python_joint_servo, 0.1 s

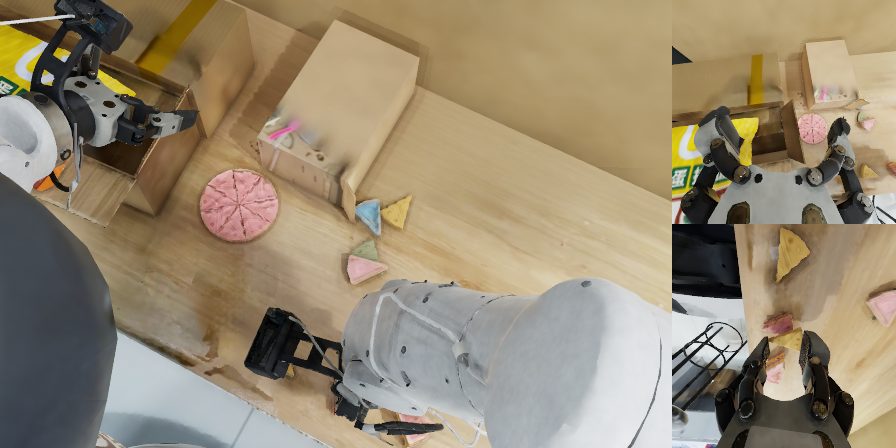R joints 33 -88 -69 -108 1 -8 11, 311 -86 58, -2 19 -98, 99 13 0, 42. L joints 88 -59 -82 -126 63 17 -56, 465 253 215, 82 -10 -56, -12 -99 0, 120. Camera 154 -152 965, 33 18 -93, 48 -88 0
right.servo_j([0.582, -1.544, -1.211, -1.881, 0.022, -0.140, 0.195])
right.gripper.move(0.042)
left.servo_j([1.530, -1.035, -1.438, -2.202, 1.103, 0.294, -0.970])
left.gripper.move(0.120)

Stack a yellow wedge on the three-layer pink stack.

right.servo_j([0.578, -1.545, -1.211, -1.885, 0.022, -0.129, 0.195])
right.gripper.move(0.032)
